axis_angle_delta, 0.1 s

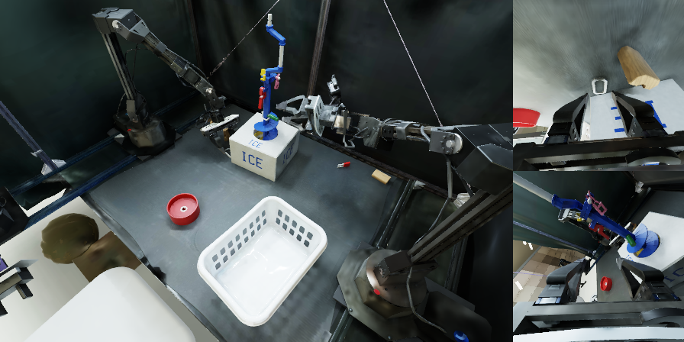R 167 -44 257, -16 98 -12, 49 -3 -87, 60. L 144 163 26, -8 -38 -92, 98 -21 1, 46. Camera -345 -354 654, 54 42 -73, 62 -79 0

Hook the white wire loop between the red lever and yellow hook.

right position: 0.0 0.0 0.0; rotation: -0.28 0.95 -0.11 0.1; gripper: 6.1
left position: 0.0 -0.4 -0.6; rotation: -0.88 -0.43 0.20 0.3; gripper: 4.6
